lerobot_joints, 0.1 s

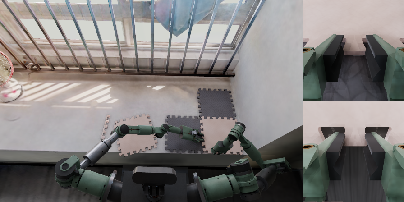R joints 111 -46 -94 -121 69 120 51, 265 -447 27, -2 1 -100, -1 -100 -1, 20. L joints 15 111 27 -38 -25 -16 -69, 379 -351 26, -2 -87 -49, -100 1 3, 24. Camera -107 -1 1380, 51 3 -86, 4 -100 -1
{"right_j1.pos": 111.4, "right_j2.pos": -45.9, "right_j3.pos": -94.3, "right_j4.pos": -121.1, "right_j5.pos": 68.6, "right_j6.pos": 120.5, "right_j7.pos": 51.1, "right_grip.pos": 26, "left_j1.pos": 15.0, "left_j2.pos": 111.4, "left_j3.pos": 27.1, "left_j4.pos": -38.3, "left_j5.pos": -24.9, "left_j6.pos": -15.7, "left_j7.pos": -68.9, "left_grip.pos": 32}

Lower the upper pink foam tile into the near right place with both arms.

{"right_j1.pos": 111.7, "right_j2.pos": -46.1, "right_j3.pos": -94.3, "right_j4.pos": -120.8, "right_j5.pos": 68.6, "right_j6.pos": 120.8, "right_j7.pos": 51.0, "right_grip.pos": 0, "left_j1.pos": 15.0, "left_j2.pos": 111.4, "left_j3.pos": 27.1, "left_j4.pos": -38.3, "left_j5.pos": -24.9, "left_j6.pos": -15.7, "left_j7.pos": -68.8, "left_grip.pos": 52}
